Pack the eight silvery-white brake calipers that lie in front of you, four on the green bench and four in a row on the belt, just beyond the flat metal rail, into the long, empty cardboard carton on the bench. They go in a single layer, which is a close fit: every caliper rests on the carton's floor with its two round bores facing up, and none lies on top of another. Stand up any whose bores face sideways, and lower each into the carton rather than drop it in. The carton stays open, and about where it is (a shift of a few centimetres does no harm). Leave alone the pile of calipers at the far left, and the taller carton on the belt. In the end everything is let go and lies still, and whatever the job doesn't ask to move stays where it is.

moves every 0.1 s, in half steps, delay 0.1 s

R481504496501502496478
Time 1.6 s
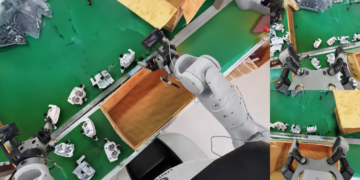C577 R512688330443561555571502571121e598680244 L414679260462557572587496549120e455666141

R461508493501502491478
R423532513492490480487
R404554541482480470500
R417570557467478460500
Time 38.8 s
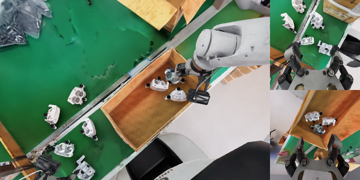C577 R551694304489599491402491517089e622590293 L439708225527575560590502457100e447641116

R627416527493506493500e509358409 L544564429488546506500e462458503
R639416535496506488500e476346408 L525556457491524503500
R632426535499506487500 L511530484497510501500
R619432528500506490500 L502508497e473474508
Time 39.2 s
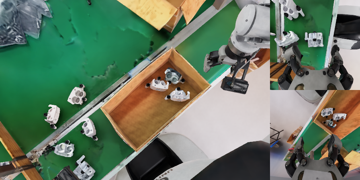C577 R575679308493598484402497519089e625568277 L446720212539581544573502432100e442635116

R586452520501504496500e476446450 Le464462509
R559468516e478464468 L499502494
R531486504 L501502498
R512496504 Le491490503
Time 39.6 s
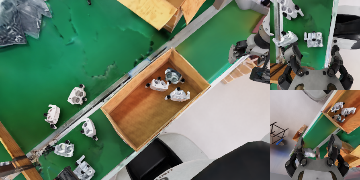C577 R590671311496599483402499521089e622558268 L446720212539581544573502432100e438631117

Le488486504
hold
hold
hold
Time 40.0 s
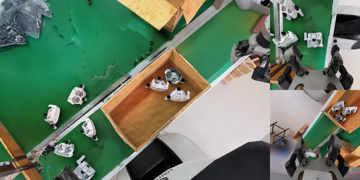C577 R591670311496599484402500521089e621558267 L447720212539581544573502432100e438631117

L497524501
L494548501
L499564502e500532522
L499570504e495530525
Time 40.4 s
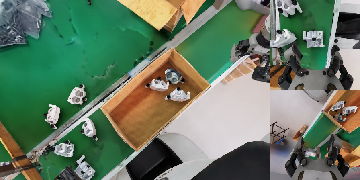C577 R591670311496599484402500521089e621558267 L446727212539581544573502432100e438635119

L498562499
L499550502
L499530502
L502514501e488496511
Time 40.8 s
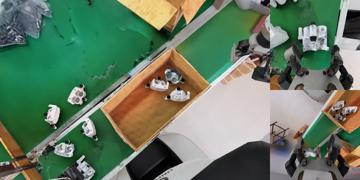C577 R591670311496599484402500521089e621557267 L446738212539581544573502432100e438640123

L502504501500500500460e482486509
L498502499499500502460
L498500499499500502460
L501502498500500500460
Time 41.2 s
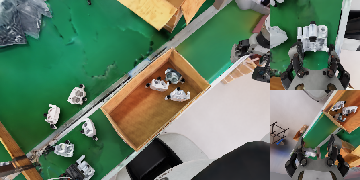C577 R591670311496599484402500521089e621557267 L446739213539581544573502432079e437640124

L501502498500500500460
L501502498500500500460
L501484498
L501468498
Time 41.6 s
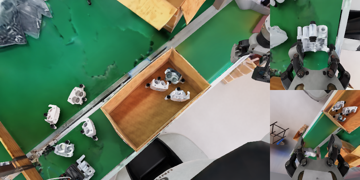C577 R591670311496599484402500521089e621557267 L446739212539581544573501432079e436639124

L508432510499504504490
L514408519499508509490
L534388543500516522490e465438505
L548384557498524530490e470466518
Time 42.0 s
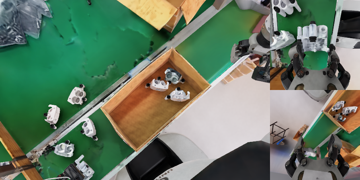C577 R591670311496599484402500521089e621557267 L447725214535584540571504430079e433632123

L565382574502534533490
L566388584504540537490
L573394599508548537490
L576400605512554540490
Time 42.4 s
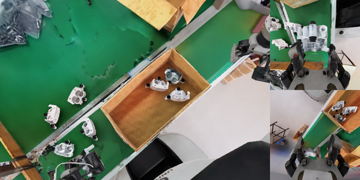C577 R591670311496599484402500521089e621557267 L458705227521593530549517415079e429636132

L582412610519564542490e474554657
L584422611525572544490e475520667
L584440604530576545490
L586454601534580543490
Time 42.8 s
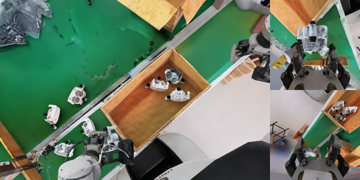C577 R591670311496599484402500521089e621557267 L473689248506593537498537407079e425645162

L581472590530584540490e452362651
L571480588529584542490e476354641
L561486588525584544490
L564490587522584542490
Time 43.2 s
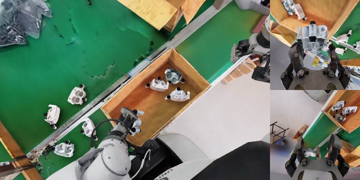C577 R591670311496599484402500521089e621557267 L491684267510584554436547439079e420623191

L561492591524580543490
L562490594527580545490e574354611
L559488591531574543490e586368593
L547484591535568541490
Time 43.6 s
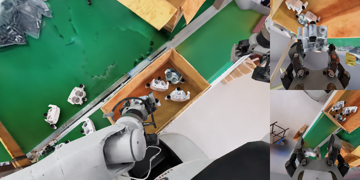C577 R591670311496599484402500521089e621557267 L507682286521577560404529496079e430601213

L537494567528548526490
L524502546520530516490
L511504522512514508490
L502500508
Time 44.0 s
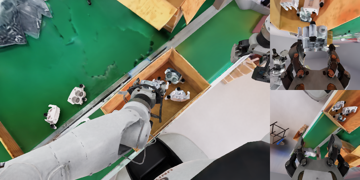C577 R591670311496599484402500521089e621557267 L514681298528570566405509531079e441590222

hold
hold
L501496503
L501496503
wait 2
L502518501
L502540501
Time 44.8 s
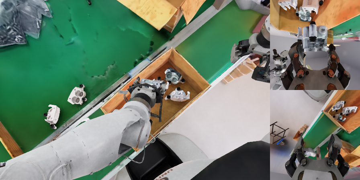C577 R591670311496599484402500521089e621557267 L514681299528569567405508531079e442591223

L501578496494500501490
L502600497493502503490
L501598496
L501586496
